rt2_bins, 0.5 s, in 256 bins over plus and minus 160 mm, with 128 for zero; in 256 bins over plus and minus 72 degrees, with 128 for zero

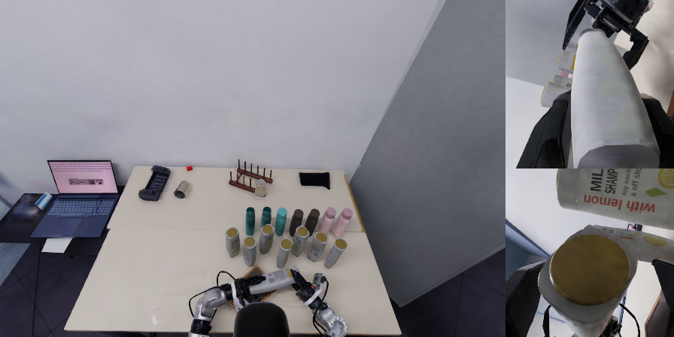R 274 -120 126, 74 63 26, 27 8 -96, 81. L 244 -18 128, 23 -97 -2, -30 -6 -95, 39. Camera -43 44 1009, 69 -4 -72, -4 -100 2

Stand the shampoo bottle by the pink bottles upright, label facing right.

0 129 129 129 128 127 127 3 129 129 127 142 81 123 207
